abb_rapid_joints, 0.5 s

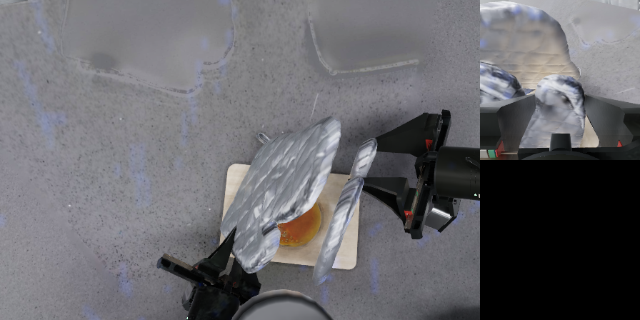R joints -10 82 36 -18 -52 145, 294 -160 189, 38 74 -56, 70 -62 -34, 58. L joints -53 110 10 77 -18 -168, 249 15 121, 76 -49 -41, -62 -73 -29, 11. Camera 240 16 723, 18 -5 -98, -25 -97 0
T_ROB_R: MoveAbsJ [-9.8,81.7,36.2,-17.5,-52.3,144.8], vmax, fine, tool0;
T_ROB_R: g_MoveTo 57.9;
T_ROB_L: MoveAbsJ [-52.6,110.3,10.0,76.5,-18.4,-168.3], vmax, fine, tool0;
T_ROB_L: g_MoveTo 11.0;

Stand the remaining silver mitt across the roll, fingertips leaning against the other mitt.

T_ROB_R: MoveAbsJ [-10.1,78.2,34.0,-15.7,-49.8,148.7], vmax, fine, tool0;
T_ROB_R: g_MoveTo 39.8;
T_ROB_L: MoveAbsJ [-49.2,110.7,10.3,76.4,-11.4,-164.7], vmax, fine, tool0;
T_ROB_L: g_MoveTo 0.0;
